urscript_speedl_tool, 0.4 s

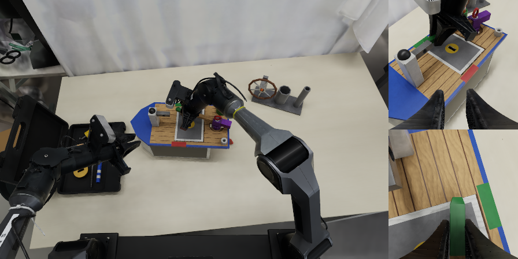R -41 721 427, -37 90 23, 32 -11 94, 13. L -178 616 272, 65 56 51, 62 0 -79, 21. Camera 866, -1 90 45, 100 1 0

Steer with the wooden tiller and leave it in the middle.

speedl(in_tool([0.000, -0.042, -0.008, 0.01, 0.00, -0.38]), a=5) # right
rq_move(223) # right
speedl(in_tool([0.000, 0.000, 0.000, 0.00, 0.00, 0.00]), a=5) # left
rq_move(200) # left
